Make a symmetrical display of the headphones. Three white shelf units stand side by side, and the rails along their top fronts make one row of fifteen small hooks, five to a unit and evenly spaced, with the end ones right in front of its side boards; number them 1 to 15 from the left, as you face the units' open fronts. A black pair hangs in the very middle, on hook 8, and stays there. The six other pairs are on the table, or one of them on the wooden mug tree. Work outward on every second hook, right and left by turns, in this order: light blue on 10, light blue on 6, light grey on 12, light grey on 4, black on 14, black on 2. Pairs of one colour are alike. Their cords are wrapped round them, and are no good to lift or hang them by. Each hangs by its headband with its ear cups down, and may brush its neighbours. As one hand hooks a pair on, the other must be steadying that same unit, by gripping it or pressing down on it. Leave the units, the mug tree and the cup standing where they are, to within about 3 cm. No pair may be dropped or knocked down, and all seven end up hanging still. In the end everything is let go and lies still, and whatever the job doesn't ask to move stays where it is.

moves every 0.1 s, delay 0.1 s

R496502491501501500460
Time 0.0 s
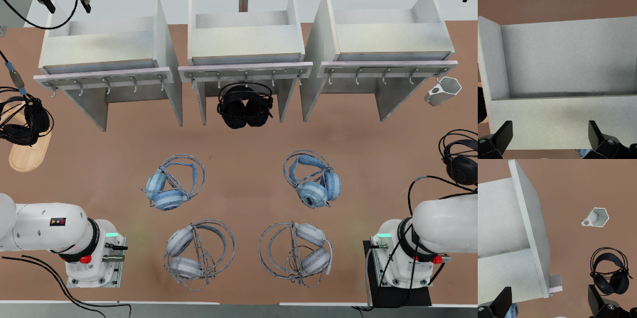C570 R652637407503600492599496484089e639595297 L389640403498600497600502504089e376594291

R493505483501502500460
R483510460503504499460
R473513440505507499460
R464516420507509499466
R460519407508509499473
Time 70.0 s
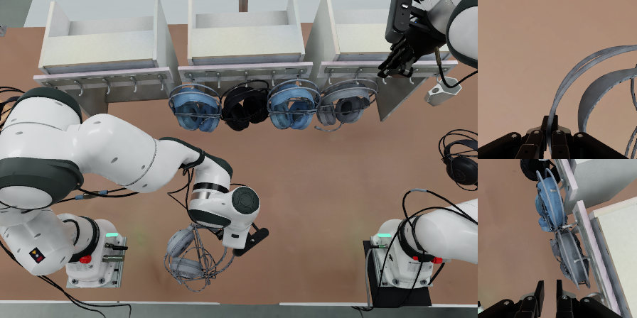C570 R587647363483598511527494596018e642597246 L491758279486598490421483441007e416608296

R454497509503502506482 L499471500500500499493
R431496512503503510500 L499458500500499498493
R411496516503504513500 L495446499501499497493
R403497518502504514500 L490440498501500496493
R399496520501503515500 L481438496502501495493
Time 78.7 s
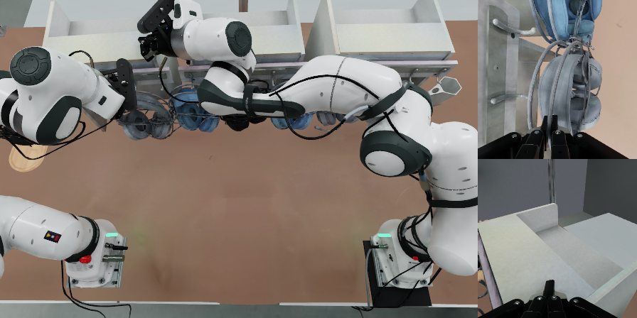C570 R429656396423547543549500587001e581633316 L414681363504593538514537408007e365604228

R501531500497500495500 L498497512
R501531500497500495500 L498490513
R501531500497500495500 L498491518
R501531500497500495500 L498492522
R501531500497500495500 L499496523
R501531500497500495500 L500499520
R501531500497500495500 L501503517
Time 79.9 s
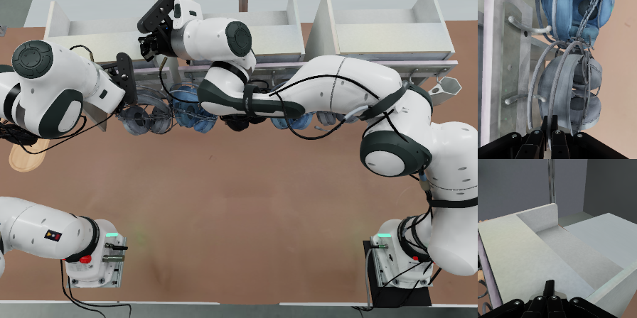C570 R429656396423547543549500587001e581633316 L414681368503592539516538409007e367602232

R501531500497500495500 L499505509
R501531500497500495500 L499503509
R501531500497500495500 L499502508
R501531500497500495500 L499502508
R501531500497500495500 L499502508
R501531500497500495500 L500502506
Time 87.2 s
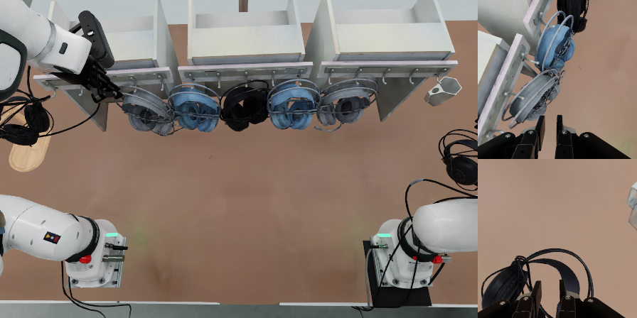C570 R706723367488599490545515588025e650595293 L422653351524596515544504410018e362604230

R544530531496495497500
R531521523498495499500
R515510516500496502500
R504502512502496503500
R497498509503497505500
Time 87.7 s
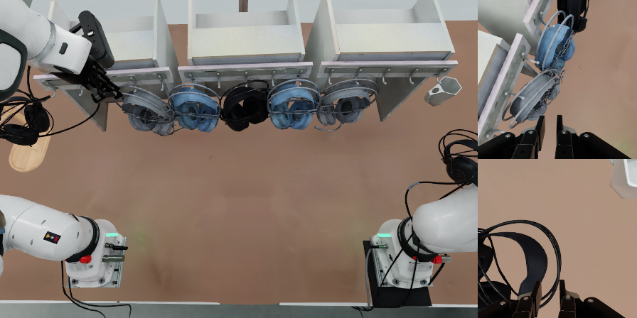C570 R722734374497598481545518588025e651605317 L422653351523596515543504410018e362604230

R493496508504497505500
R492497507504497506500
R491498506503497506500
R492498505502497505500
R494497502501498503500
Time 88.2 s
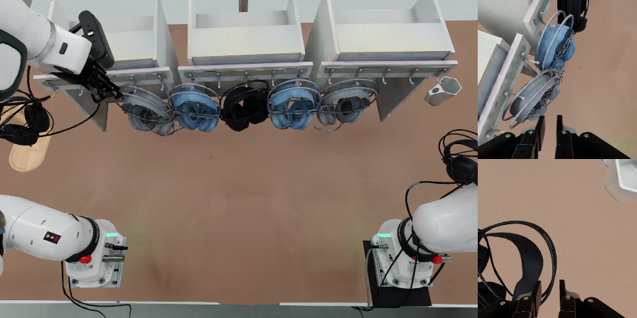C570 R722733376495598483543517589025e651606317 L422653351523596515543504410018e362604230

R495498501
R496498500
R497498499
R498498499
R499498499
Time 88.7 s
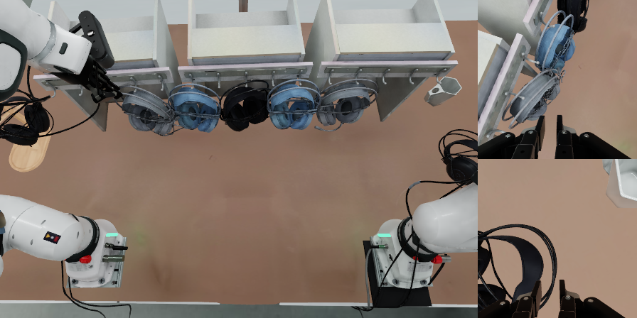C570 R721733377493598484541518589025e651606317 L422653351523596515543504410018e362604230

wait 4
R500501498
R500501498
hold
hold
hold
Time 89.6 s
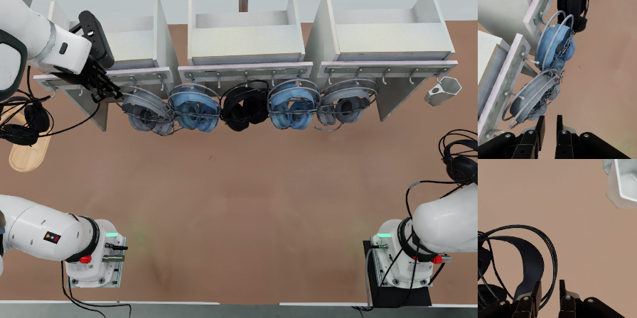C570 R721733377493598484541518589025e651606317 L422653351523596515543504410018e362604230

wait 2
R501515498500501500500
R502530496500503500500
R502540495501503500500
R504547496
R505543498
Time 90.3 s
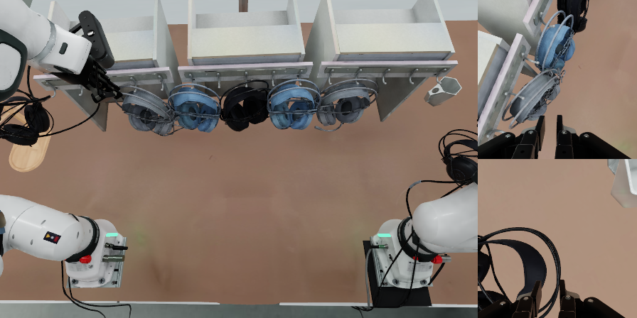C570 R720738375491598485544518588025e652606318 L422653351523596515543504410018e362604230

R506536500
R506528502
R506522504
R505519503
R505519503
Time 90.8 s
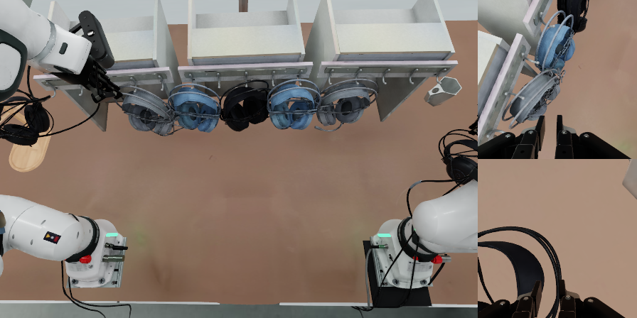C570 R719747373491598484544518588025e653610322 L422653351523596515543504410018e362604230

R505520502
R505521502
R506519502
R506516502
R506513503
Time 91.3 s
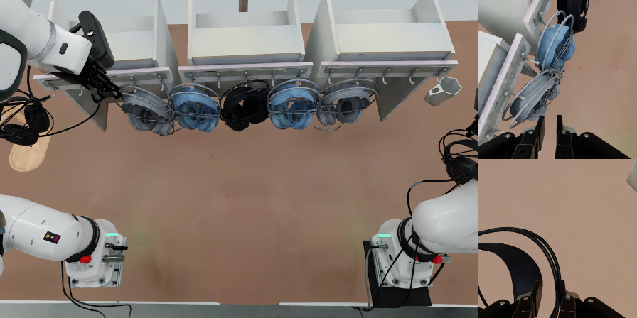C570 R719751372491598484544518588025e653611323 L422653351523596515543504410018e362604230

R506511504
R506510504
R506510504
R505510503500500498475
R504508502499500499475
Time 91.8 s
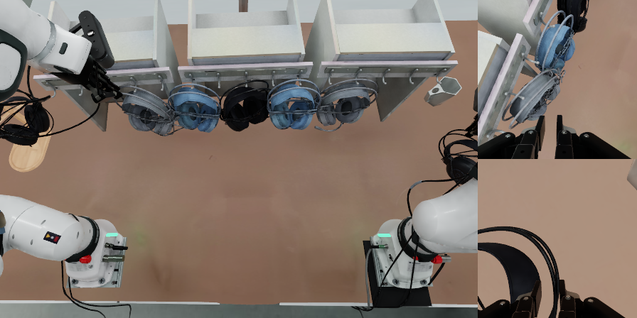C570 R720752373492599485544517588025e654612324 L422653351523596515543504410018e362604230

R503504502499500499476
R502501502499500500492
R502498502500500500493
R501497502500500500493
R501497501
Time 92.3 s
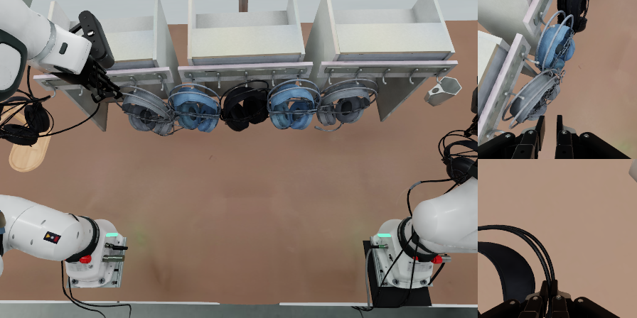C570 R721754373493598484544517588008e654613326 L422653351523596515543504410018e362604230

R500497500
R499498499
R499499498
R499499498
R499499498
R499499498
R499499498
R499499498
R499499499
R499499499
hold
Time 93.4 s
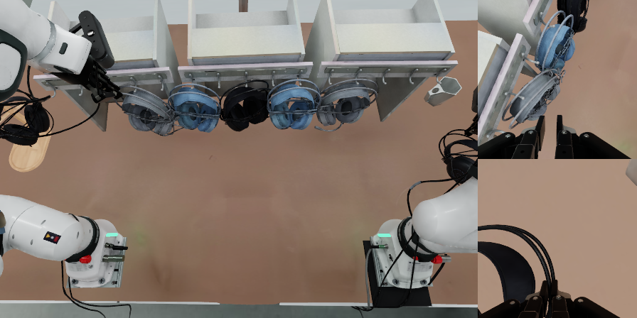C570 R721754374493599484544517588008e654613326 L422653351523596515543504410018e362604230

hold
hold
R499493500 L510498503500499499482
R499487500 L519497506501499498482
R499472500502500499492 L544493514502499495483
R499458499503500498492 L565491522503498494500
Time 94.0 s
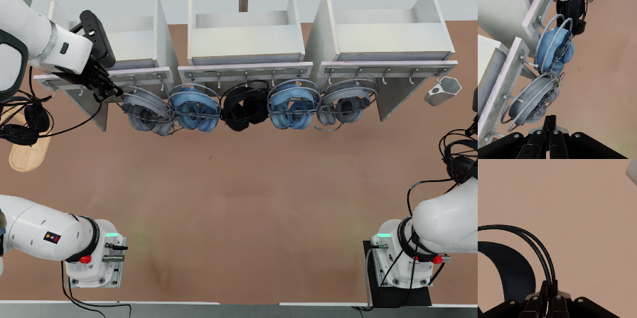C570 R721753373492598484544518588008e654612325 L424652351525595516543504410002e363603230

R496444493505499497492 L582490529503497493500
R492436486505500497492 L593489533502497493500
R486434477506501497492 L600489536501498492500
R481434471507502497492 L602489537500498491500
R478436468508502497493 L603491537500498490500
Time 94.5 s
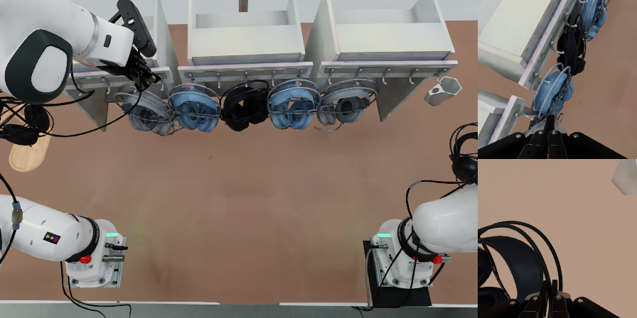C570 R724734371496599488543513589008e652604312 L451648359534591526545508411000e368599238

R476437467508501498493 L604492537500498489500
R475438467508501498493 L605494536500498489500
R476437468508501498493 L606495534500499489500
R476436468508501498493 L605497534500499489500
R478435468508501498493 L604498536501498489500
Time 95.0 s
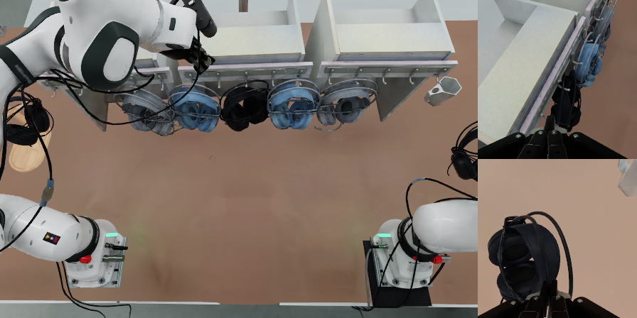C570 R720712358498600493544507590007e651594281 L485644370545584531547507412000e378593258

R471433470508500499494 L603499538501498489500
R464432474508499498494 L603499538501498489500
R448435485508496498494 L602498537501498488500
R435440495509494498494 L603497537501499487500
R424451502510493497494 L603496534501499486500
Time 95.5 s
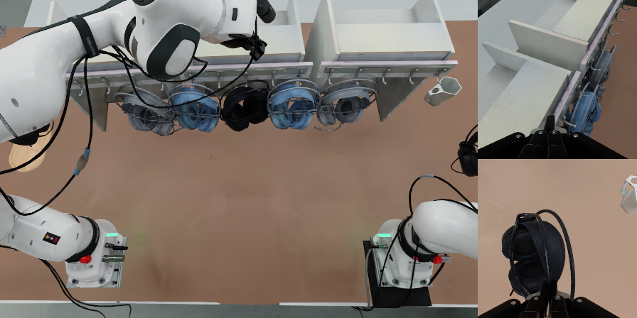C570 R709689347495600500541502591007e648596250 L517642381554575537550507413000e389594282

R418460504511492497494 L604497533502499485500
R411474504512491498494 L603497531502499485500
R406484503513491500494 L602498531503499485500
R404489502513491501494 L597503531503499486500
R403490500514491501494 L592508530503498487500
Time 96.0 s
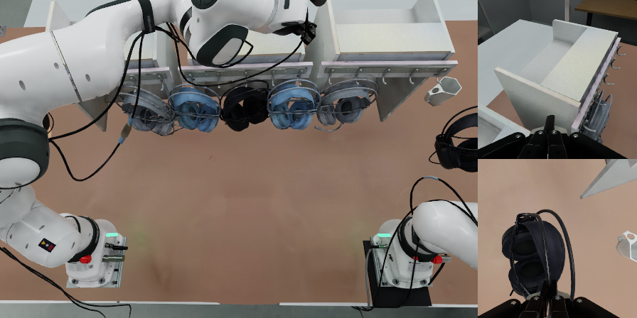C570 R679677348495599509528493596007e643605230 L548638391566563541551503414000e404605303

R406487501514492501494 L577521526502498490500
R408483503514492500494 L565531523501498493500
R423486516512495500494 L551539519501499496500
R436490530510497500494 L541542516501498497500
R455496540508500500494 L531539510
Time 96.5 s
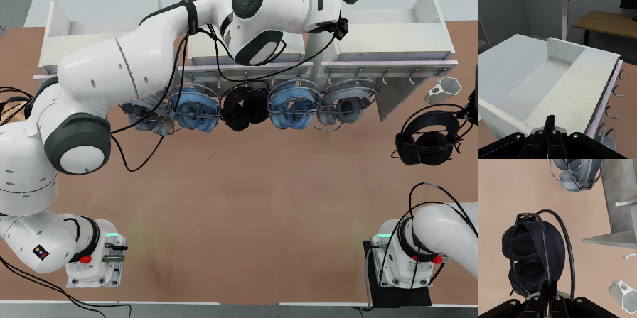C570 R647673348491598519515483597007e644614217 L568643399571556542551500414000e420622314

R468501545505501500494 L524536505
R479502540503502500494 L519530500
R485501534501503500494 L516525498
R489497526501503500494 L514522497
R491494520502503500494 L514522496
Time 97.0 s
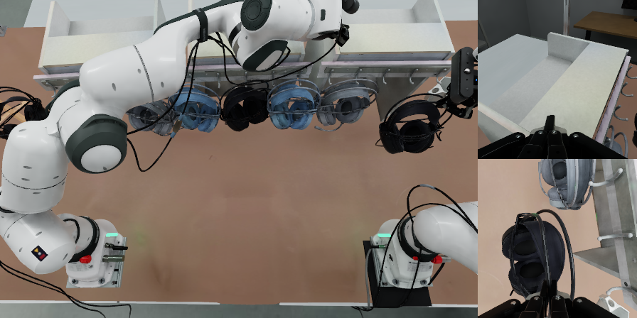C570 R638675357491597522513480597007e646610222 L571651402572555543551500414000e424628316

R491492516503503500494 L513523495
R491492514504503501494 L514524494
R491492513504503501494 L513526494
R491492513504503501494 L513526494
R492494510503502500494 L512527493
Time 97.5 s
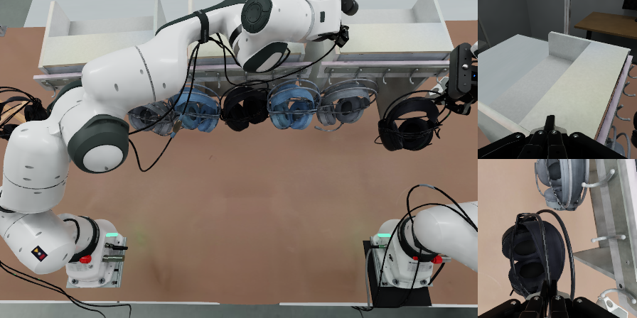C570 R638674360491597522514479597007e646608225 L571652403572555543552500414000e424628316

R494496507 L512528493
R497499504 L512528493
R500500502 L512529493
R501501501 L512526493
L512524492
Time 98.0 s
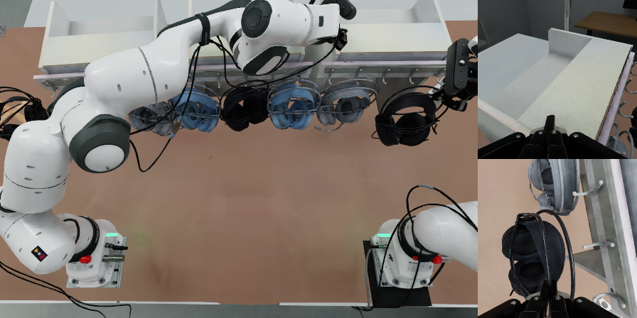C570 R636673362492597524516477596007e646608226 L571655403572555543552500414000e424629317

L512521492
L512520492
L512519492
L512519492
L511517493
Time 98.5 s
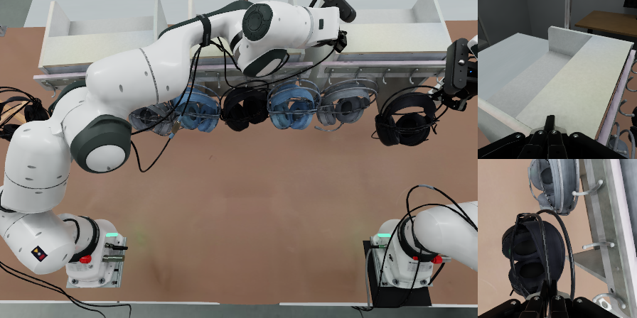C570 R636673362492597524516477596007e646608226 L572657403572554544552501415000e425629317

L509517494
L508517495
L508517496
L507517496
L506517497
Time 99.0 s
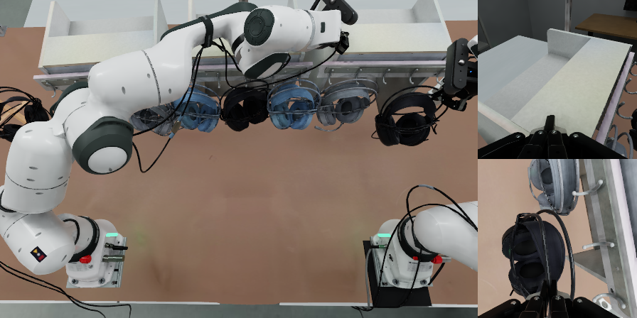C570 R636673362492597524516477596007e646608226 L573657402572553545553501415000e425630316

L505517497
L504517497
L504517497
L503517497498500502500
R500504508501498500494 L503519497498500502500
R498508516503497500494 L503521497498500502500
R497512523504495499494 L503523497498501502500
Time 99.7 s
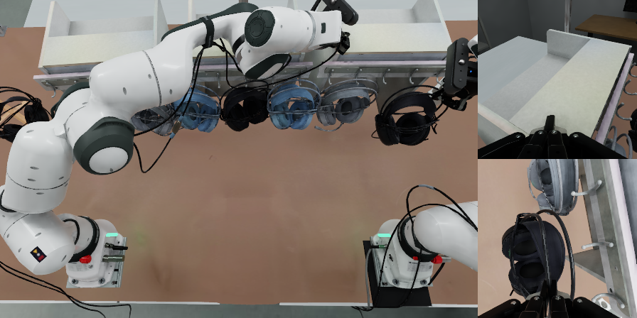C570 R636673363492596525516476596007e646607226 L573657402572553545553500415000e426630316

R495517526505493499494 L503525497498501502500
R495516519503494499494 L503525497498501503500
R494516517503494499494 L502527497498500503500
R494514515504495499494 L502529497498500503500
R494511512504495499494 L502529497498500503500
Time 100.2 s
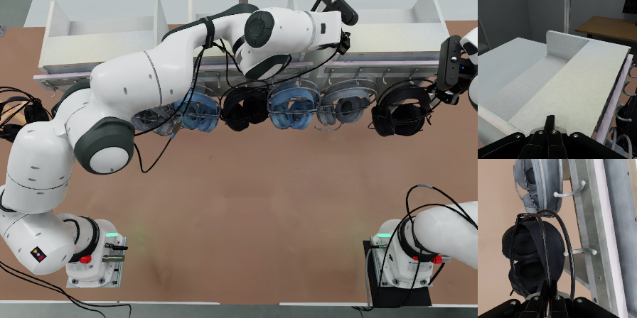C570 R635676371492595531513471595007e646604231 L574656402573552545552500415000e426630316

R494512509504495499494 L502530497497500503500
R494512506503496499494 L501532497497500504500
R493514505503496499494 L501533497497500504500
R493514503502496499494 L501533497497500504500
R492517501502496499494 L501533497497500504500
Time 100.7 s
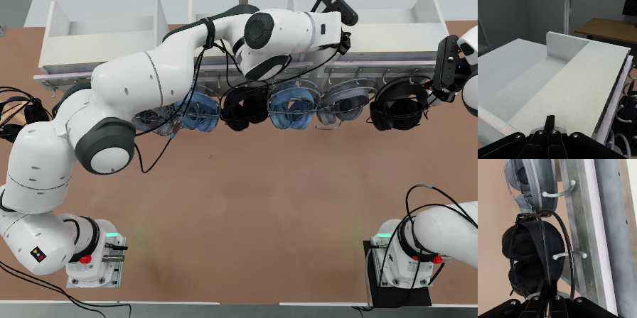C570 R635677374491593535513466593007e646604232 L574656402573551545553500415000e426630316

R492518500502496499494 L500533497497500504500
R492518501502496499494 L500533497497500505500
R493514501502496499494 L500533497497500505500
R494510500501496499494 L500533497497500505500
R495507500501496499494 L500533497497500505500
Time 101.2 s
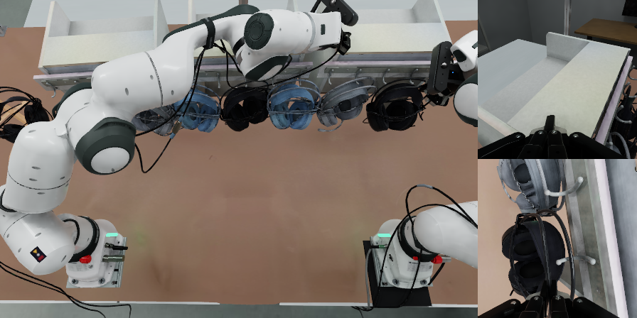C570 R634681375491592537513464592007e646603232 L574656402573551545553500415000e426631316

R495506500501496499494 L500533497497500505500
R495506500501496499494 L500533497497500505500
R495506500501496499494 L500533497497500505500
R496506499500497499494 L500533497497500505500
R497506498 L500533497497500505500
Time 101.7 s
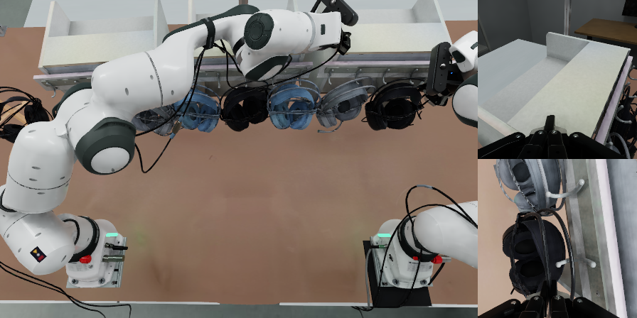C570 R634682375491592538511463592007e647603232 L574656402573551545553500415000e426631316

R498505498 L500533497497500505500
R499505498 L500533497497500505500
R500504498 L500533497497500505500
R500504498 L500533497497500505500
R500504498 L500533497497500505500
R500504498499500500514 L500533497497500505500
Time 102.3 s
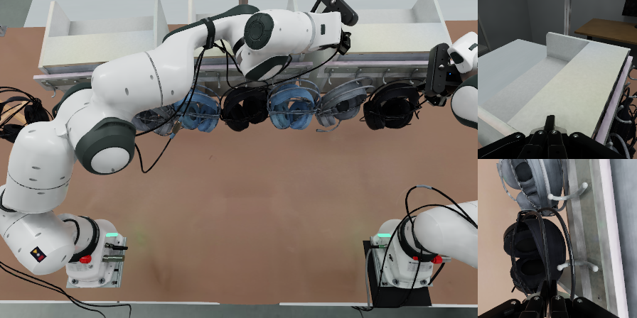C570 R633682375490592538510463592007e647603232 L574656402573551545553500415000e426631316

R500504498499500500512 L500533497497500505500
R500504498499500500512 L500533497497500505500
R501502499 L500533497497500505500
R503499501 L500533497497500505500
R504497502 L500533497497500505500
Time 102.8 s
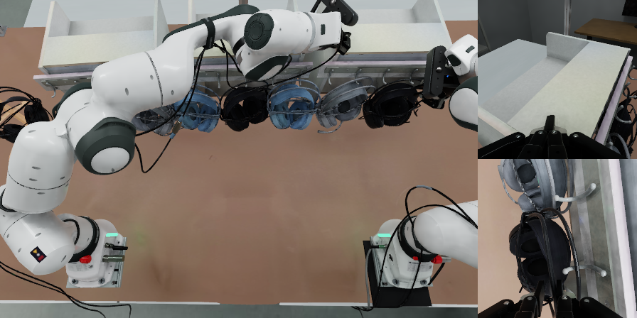C570 R632684374490592537509464593019e648604232 L574656402573551545553500415000e426631316

R503497502 L500533497497500505500
R503497502 L500533497497500505500
R502497502 L500533497497500505500
R502497501 L500533497497500505500
R502498501 L500533497497500505500
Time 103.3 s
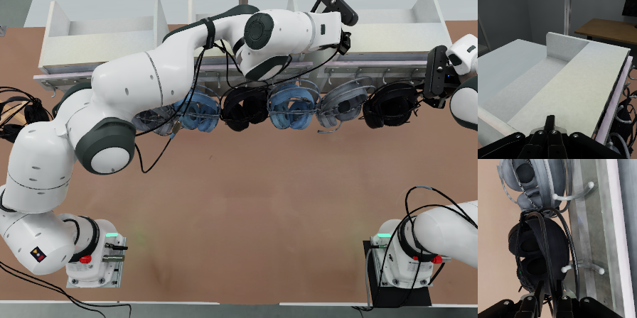C570 R633683375490592538509463593019e648604232 L574656402573551545553500415000e426631316

L500533497497500505500
L500533497497500505500
R503488494 L500533497497500505500
R504476489 L500533497497500505500
R501461481497503502500 L499524496497500505500
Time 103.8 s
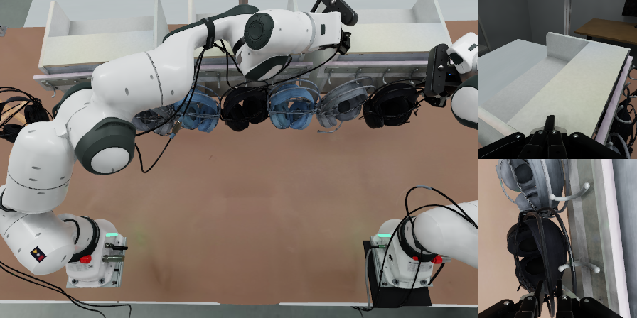C570 R633682375490592538509463593019e648604232 L574656402573551545553500415000e426630316

R497449474496505504500 L497515495497500505500
R488441467493510509500 L491491492497500505500
R478437462490513514500 L485468490497500505500
R470436460488515516500 L461456483494499507521
R467437461486516517500 L438446478493498508521
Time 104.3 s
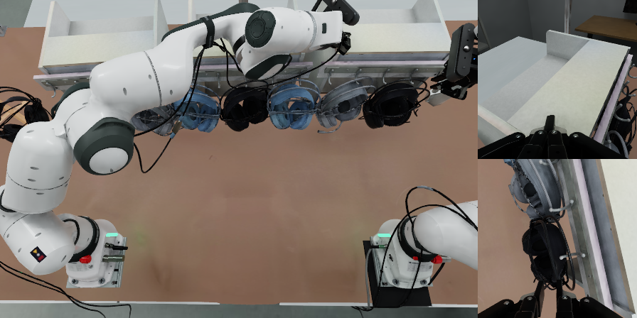C570 R632664367486595530520473594019e648606228 L573655401572553545553500415000e424628315

R468444466487515515500 L415449473492497510520
R471450470488513514500 L399458467491497512508
R476464478490510511500 L392468461491498513500
R480475483492507508500 L390476457492498514500
R484486490494505505500 L390480456492498514500
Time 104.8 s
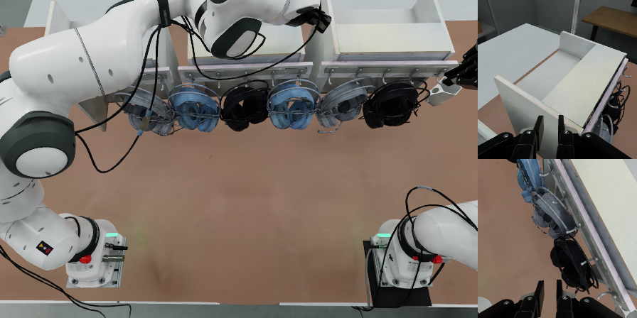C570 R625645357476595520539491592019e648607227 L549635396566562542558493419021e407608306

R487493494496503504500 L392481456493497514500
R488497496497501503500 L393482457493497513500
R488498496498501503500 L395482458494496513500
R489498496498500503500 L396486458494496512500
R489497495498500503500 L396488459494496511500
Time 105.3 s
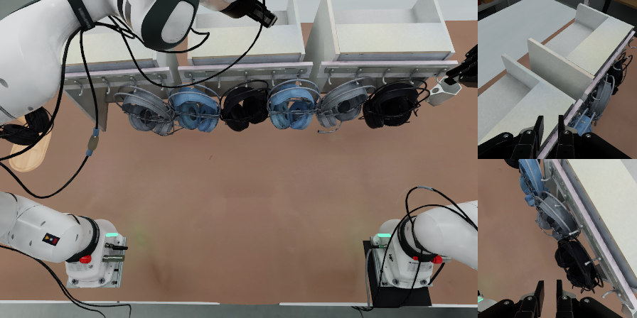C570 R624644356474595517542495591019e648606228 L513626385554575538563493423021e388594283

R491498496 L396494459494497510500
R495498498 L397499459495497509500
R498499499 L399506458495498509500
R499500500 L401511456495498508500
L403517455495498508500
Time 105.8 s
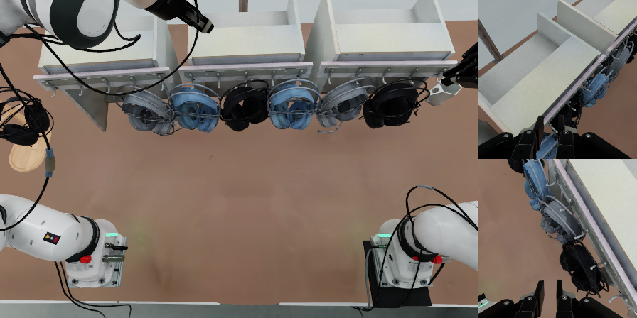C570 R621643355472595516542497591019e646606228 L477623375541584535570495429021e377593260

L405521455495498507500
L407525455496499506500
L408527456496499506500
L409528456496499506500
L408528457497499506500
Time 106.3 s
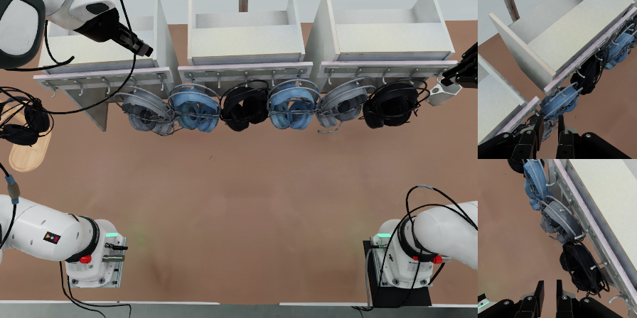C570 R621643355472595516542497591019e646606228 L443631364531590530575496434021e367598240

L408528458498499507500
L408528459498499508500
L408528460498498508500
L409528461498498508500
L409528466498499508500
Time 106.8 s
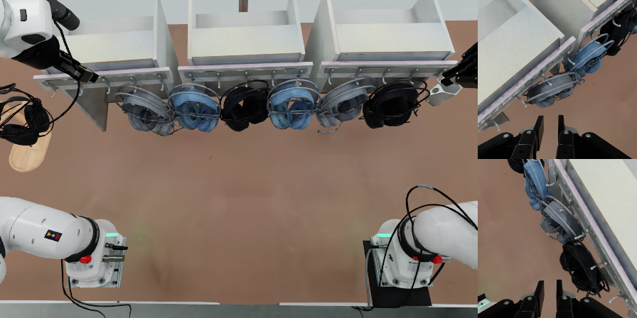C570 R621643355472595516542497591019e646606228 L408640353521595525580498440021e362607225

L410528470498499508500
L410528477498499508500
L411528482498498508500
L413529490497498509500
L414529495497499509500
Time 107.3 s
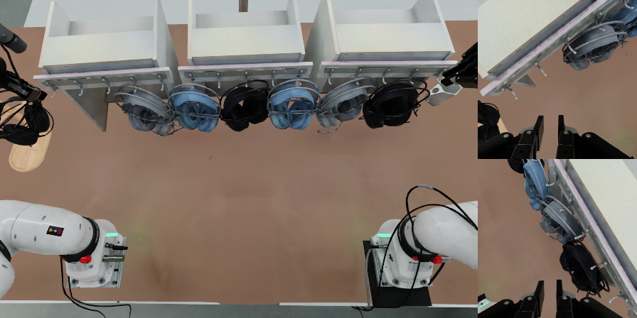C570 R621643355472595516542497591019e646606228 L376649348511597522584503445021e362613217

L416528504497499509500
L416527514497499509500
L417527522496498509500
L416528527495498510500
L416526529494498510500
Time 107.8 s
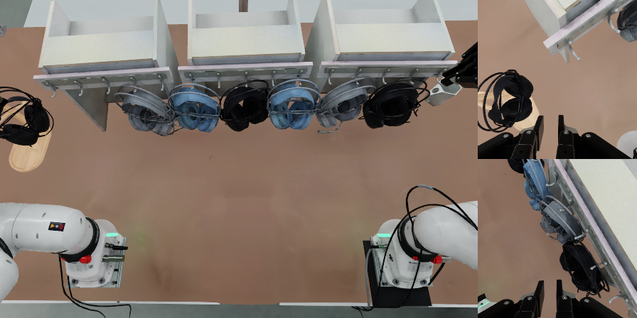C570 R621643355472595516542497591019e646606228 L339661351497598519587511452021e364609221

L414523530494498510500
L421519528495498509500
L428515525495499509500
L446509519496500507500
L461504513497501505500
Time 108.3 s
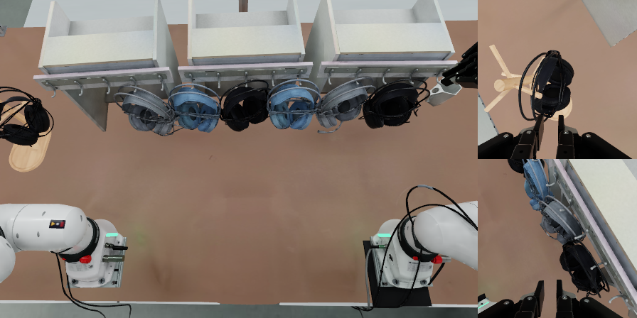C570 R621643355472595516542497591019e646606228 L310672360486598513589518458021e364599238

L477499508498503503500
L487495503499503502500
L493493500500504502500
L496493499500504501500
L497494499500504501500
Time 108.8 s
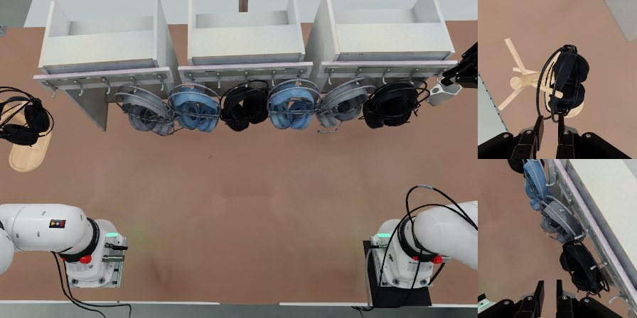C570 R621643355472595516542497591019e646606228 L303674363483598510589520459021e364596246

L497494499500504501500
L498495499500503501500
L500496499
L502498500
L503499500
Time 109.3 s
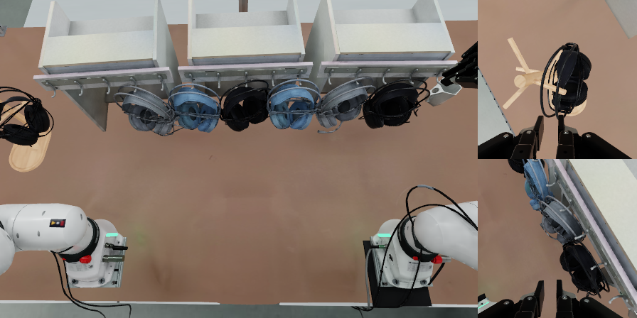C570 R621643355472595516542497591019e646606228 L301672363482598511588521456021e364596246

L503500500
L503500499
L502501499
L502501499
L502501499
L502501499
L502501499
L502501499
L502501499
L502501499
L502501499
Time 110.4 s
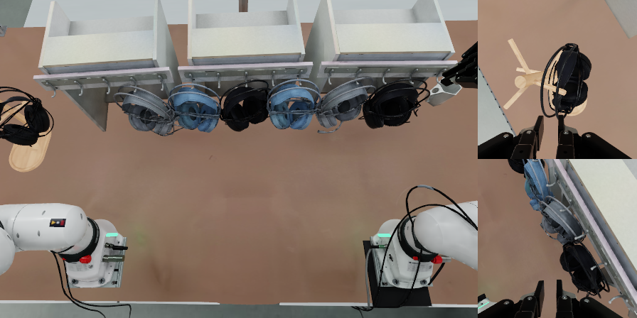C570 R621643355472595516542497591019e647606228 L301672363482598511587521456021e364596246

L502501499
hold
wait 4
L498516501
L495532502500501500500
L492543504
